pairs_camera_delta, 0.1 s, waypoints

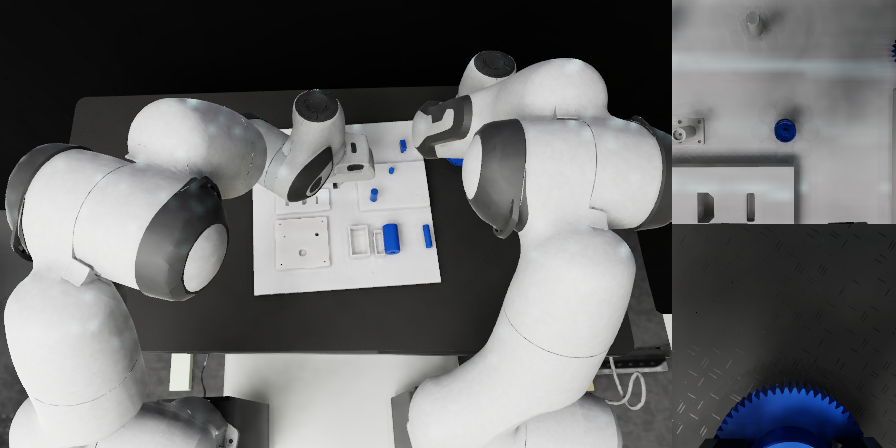R 272 -168 1142, 2 36 93, 100 -7 1, 32. L -22 -82 1083, 3 37 93, 100 -8 0, 31. Camera 1057, -1 -35 -94

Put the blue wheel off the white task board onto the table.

R: position x=-2 y=-6 z=+3 rotation rx=+0.6 ry=-0.1 rz=+0.2 grip=-32 | L: position x=+1 y=-3 z=+7 rotation rx=+0.6 ry=-0.9 rz=+0.2 grip=+3
